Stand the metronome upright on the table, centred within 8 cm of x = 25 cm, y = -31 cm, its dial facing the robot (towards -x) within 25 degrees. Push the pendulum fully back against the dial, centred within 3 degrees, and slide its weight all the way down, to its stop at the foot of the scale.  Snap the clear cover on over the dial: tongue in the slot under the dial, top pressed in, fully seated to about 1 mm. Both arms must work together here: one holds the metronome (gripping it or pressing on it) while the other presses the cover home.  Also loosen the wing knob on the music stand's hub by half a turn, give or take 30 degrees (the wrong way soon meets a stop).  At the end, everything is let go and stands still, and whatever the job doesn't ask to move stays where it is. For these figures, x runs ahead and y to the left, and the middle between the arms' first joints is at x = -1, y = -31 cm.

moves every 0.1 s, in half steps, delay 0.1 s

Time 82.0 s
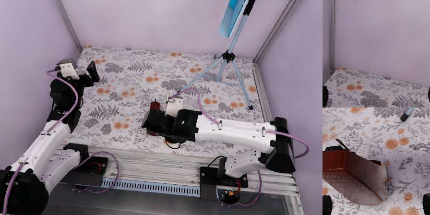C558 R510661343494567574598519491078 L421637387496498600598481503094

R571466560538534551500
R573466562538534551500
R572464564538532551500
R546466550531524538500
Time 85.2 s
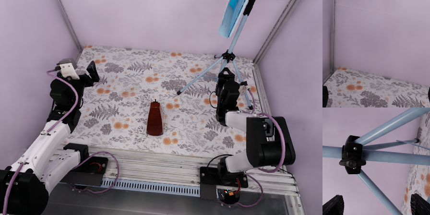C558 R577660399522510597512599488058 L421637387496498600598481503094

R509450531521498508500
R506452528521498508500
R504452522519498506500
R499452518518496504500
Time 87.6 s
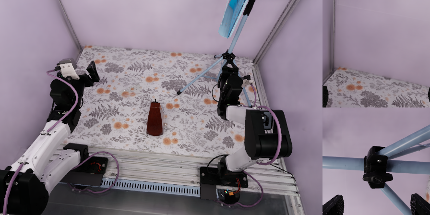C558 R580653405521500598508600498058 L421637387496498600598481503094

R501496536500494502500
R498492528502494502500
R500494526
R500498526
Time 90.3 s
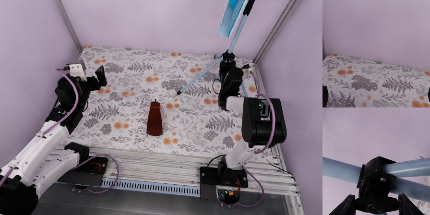C558 R581653415518501598537593492036 L431640384503511599598482499094

R500496498484502405490 L546518470462500499500
R500496498483504395490 L546532468454498502500
R500496498487502413490 L534526475462496501500
R500494498484502403490 L544522470460500501495
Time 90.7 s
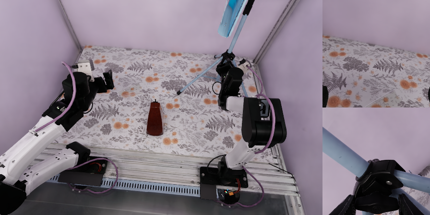C558 R581653415518501598572568486036 L441641379509528596598481496094

R500494498483504393490 L541528466456496502495
R500494498487502413490 L532516471466496501500
R500494498484502403490 L546516468462500501500
R500494498483502395490 L541524462458498501500
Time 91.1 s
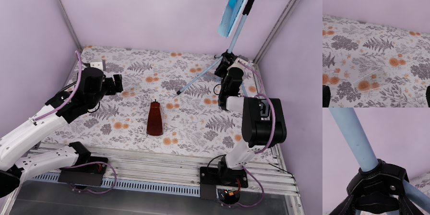C558 R581653415518501598593532482036 L451644375513546588598481496089

R500494498487502413490 L532516469466496503500
R498494498486502405490 L545510464466500499500
R498494498483502395490 L545522462460500501500
R498492498487502413490 L533514467468498501500
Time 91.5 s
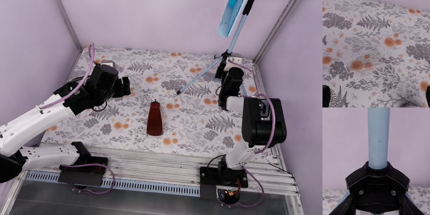C558 R581653415518501598598491482036 L458648371513561578598482497089

R498494498486502405490 L547510462464502499500
R498494498483502395490 L553516456460504499500
R498492498487502415490 L545512464466504499500
R498492498486502405490 L553516459462506499500
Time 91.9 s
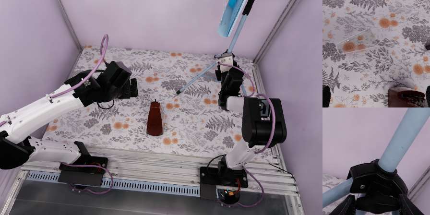C558 R582653415518501598585449485036 L467650368515573567598482498089

R498492498483502397490 L552520454456506500500
R498492498487502415490 L545508460464504499500
R498494498486504405490 L554514455460506499500
R500494498483504395490 L554520447456506500500
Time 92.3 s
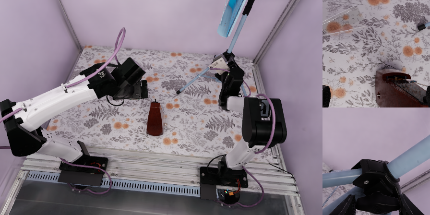C558 R582653415518501598557418491036 L476652364517583553598482497089

R500494498487504415490 L545510456464506501500
R498494498487504413490 L549512456462506501500
R498496498487504415490 L540512455462506501500
R498496498487504415490 L543508456462506501500
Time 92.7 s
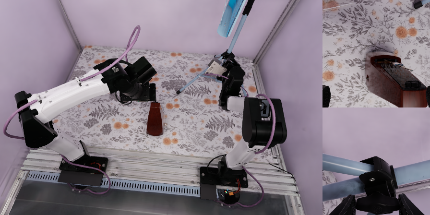C558 R582653415518501598521402497036 L484655359518590539598481497089

R498496498491504435490 L531508463470504500500
R498498498495504458490 L523508464474504502500
R498498498498504476490 L519504464476504502500
R498498498499504486490 L521500468478504502500
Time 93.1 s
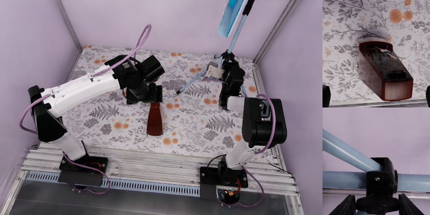C558 R582653415518501598493400502036 L490657356519594527598481498089

R498498498499502490490 L520500472480504502500
R498498498500502494490 L514502473482504501500
R498498498501502494490 L512500475482502501500
L514498475484502501500
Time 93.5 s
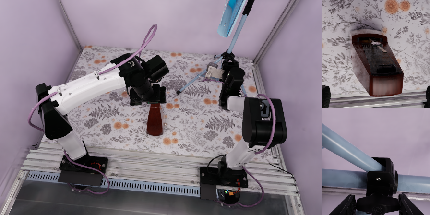C558 R582653415518501598490401503036 L493658354520596520598480497089

L516498477484502501500
L510500477486502503500
L502498480488502503500
L499496482490502503500
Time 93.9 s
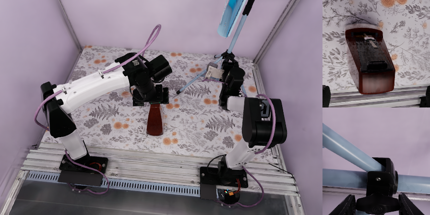C558 R582653415518501598489401503036 L496658353520597516598480497089

L497494484492500503500
L497494486494500502500
L497494488494500502500
L497496488
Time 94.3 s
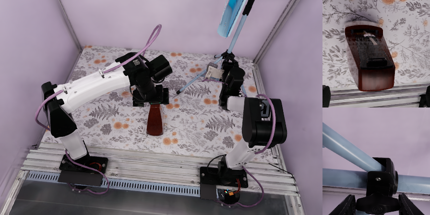C558 R582653415518501598489401503036 L496658352520597514598480498089

L497498492
L498502494
hold
hold
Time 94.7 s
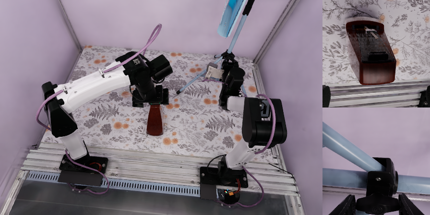C558 R582652415518501598488401503036 L495658351519597512598481498089

hold
hold
hold
hold
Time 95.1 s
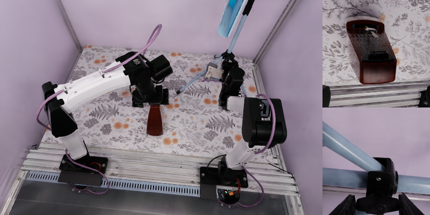C558 R582652415519501598487401503036 L495658351519597512598481498089

hold
hold
hold
R498498498500500502521 L503524508495504510500
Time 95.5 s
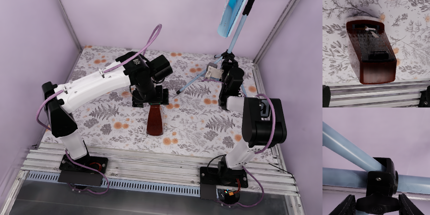C558 R582652415519500598487401503036 L495658351519597512598481498089

R498500498500500502521 L505548516490508521500
R496500476500500500517 L505564518486510527500
R499510460 L499562514486510525500
R500514448492502501500 L491546507490510521500
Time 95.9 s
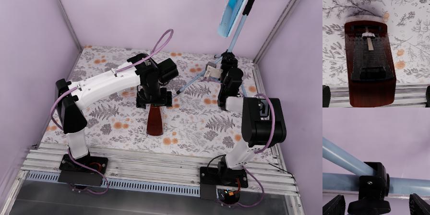C558 R580652414518498598487401500055 L498665352511599507599489497089

R499494460 L488518505495508510500
R501482466 L489510507497506508500
R504490470 L489510507497504506500
R503504468 L488514505497502506500
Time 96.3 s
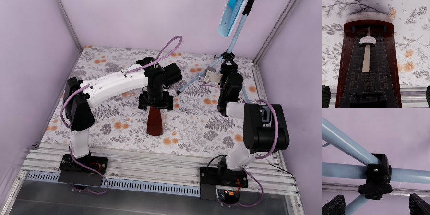C558 R579652409518498598487401500055 L498670353505600503600495494089

R504504470 L488516505497502506500
R502498474 L486516505497502506500
R504498476 L486518505497502508500
R504500476 L484522505495502508500
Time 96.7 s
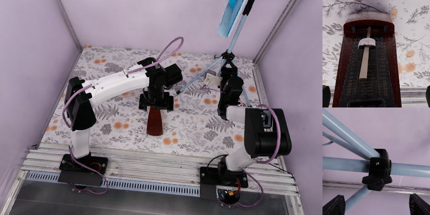C558 R579652405518498598487401500055 L498671353504600503600496494089

R504504478 L484522503495502508500
R504504482 L484516503497502506500
R505504488 L484512503497502506500
R505504492 L484512503497502506500
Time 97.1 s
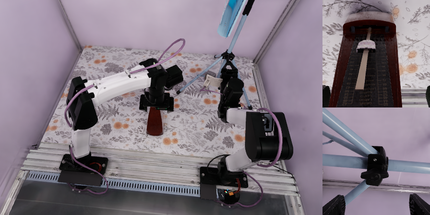C558 R578652402518497598487401500055 L498673353503600502600497494089

R505506494494502500500 L484512503497502506500
R505508494494502500500 L484512503497502506500
R506508496494502500500 L484510503497500506500
R506512498492502501500 L488508501
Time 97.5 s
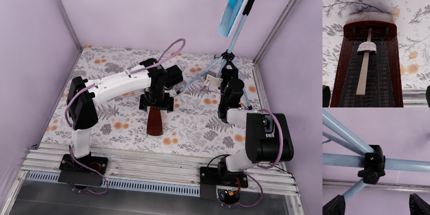C558 R578651402518497598487401499055 L498673353502600501600498493089

R504514500492500501500 L490508499
R504512500 L494504497
R504506500 L494502497
hold
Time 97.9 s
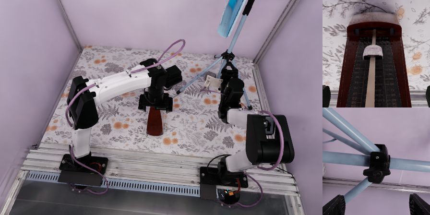C558 R578652401519500598487401503055 L497674353501600500600499493089

hold
hold
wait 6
R496498502
R498498502 L502498500502500498460
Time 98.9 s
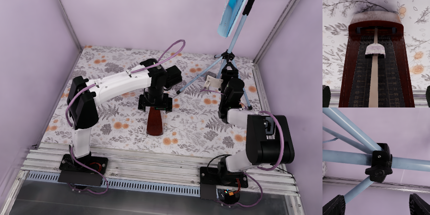C558 R579653401519501598487401503055 L497674353500600500600500493089

R498498500 L502498500502500498460
L502498500502500498460
L504496502502500498460
L504496502502500498460
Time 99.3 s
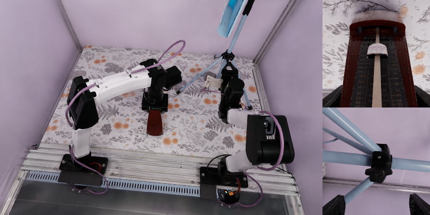C558 R579653401518501598487401503055 L496675353499600500600501493056

L504496502502500498460
L500484500504502496490
L496470500503504494490
L491470493502518498490
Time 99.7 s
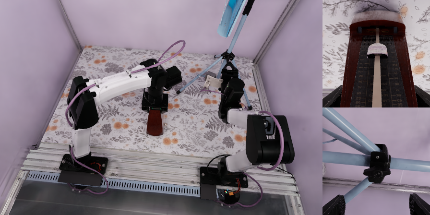C558 R579652401518500598487401502055 L496675353499600500600501493056

L487472487500532500490
L487472487500564500490
L489472489502592500490
L491472489502614500490
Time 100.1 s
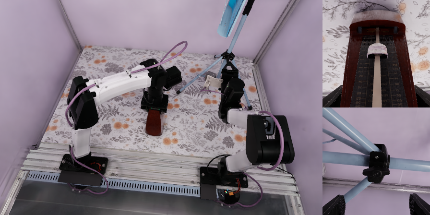C558 R579652401518500598487401502055 L496675353498600500598501478057

L493472491502624498490
L493472493502630498490
L493472493502632498490
L495474492502634496490
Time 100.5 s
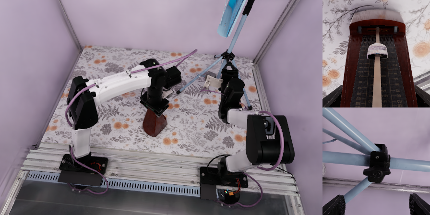C558 R579652401518500598487401502055 L495674353497600499573501431057

L495474492502636496490
L497474492502636496490
L497474492502636496490
L499474492502636496490
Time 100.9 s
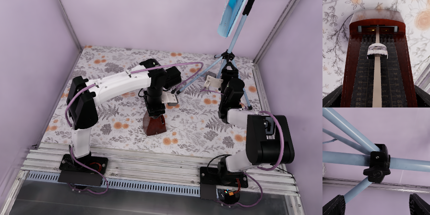C558 R579652401518500598487401502055 L495674353497600500521500402057

L499474492500636496490
L501474492500636496490
L501474492500636494490
L501474492500636494490
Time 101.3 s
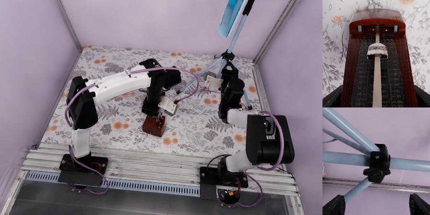C558 R579652401518500598487401502055 L494674353496600500462499408057

L501474490500636496490
L501474490500636494490
L501474492500636494490
L502480496500602494490
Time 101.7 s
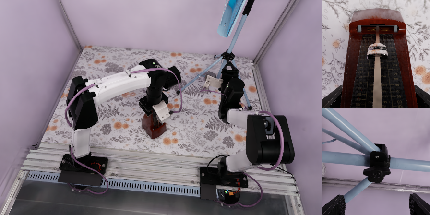C558 R579652401518500598487401502056 L494674353496600501416497446057

L502486498500566494490
L502488502500536494490
L502494504500520494490
L505498508500512494490
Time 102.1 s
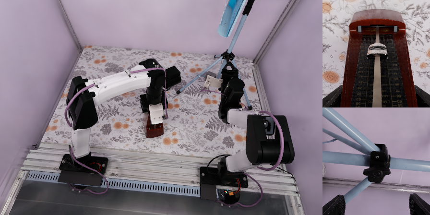C558 R579652401518500598487401502056 L494674353496600501403497476057

L505502510500508494490
L505502508500506494490
L504502506500504494490
L504502506
